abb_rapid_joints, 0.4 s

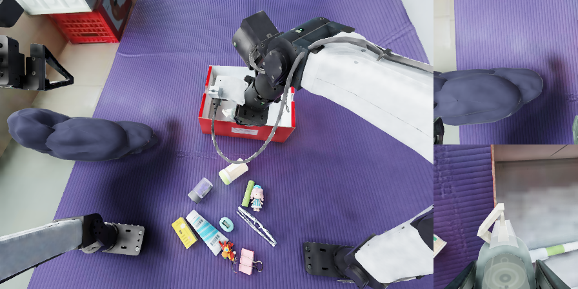R joints 38 108 96 -61 -7 -45, 323 -31 149, 16 27 -95, 98 -12 13, 43. L joints 13 77 99 -84 7 12, 278 351 310, 48 -1 -88, -2 -100 0, 98. Camera 56 -5 560, 40 7 -92, 9 -100 -4
T_ROB_R: MoveAbsJ [38.3,108.4,96.3,-60.7,-6.8,-44.8], vmax, fine, tool0;
T_ROB_R: g_MoveTo 43.3;
T_ROB_L: MoveAbsJ [12.5,77.4,98.9,-83.8,6.6,12.0], vmax, fine, tool0;
T_ROB_L: g_MoveTo 98.2;

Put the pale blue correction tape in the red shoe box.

T_ROB_R: MoveAbsJ [29.2,124.6,105.6,-41.9,-9.9,-48.2], vmax, fine, tool0;
T_ROB_R: g_MoveTo 0.0;
